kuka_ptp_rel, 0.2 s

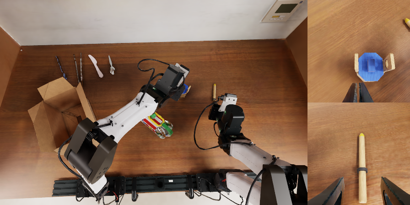R joints -2 78 15 30 7 5, 333 -284 75, 82 -16 -54, -20 -98 0, 40. L joints -41 109 81 -17 -3 -2, 404 -83 143, 55 -42 -72, -60 -80 0, 4. Camera 67 31 793, 36 -2 -93, -3 -100 0

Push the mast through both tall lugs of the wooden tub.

R: PTP_REL {A1 -0.44, A2 8.15, A3 -1.19, A4 9.98, A5 -0.39, A6 -0.27}
R: GRIP(40.4)
L: PTP_REL {A1 0.00, A2 0.00, A3 0.00, A4 0.00, A5 -0.06, A6 0.00}
L: GRIP(4.2)
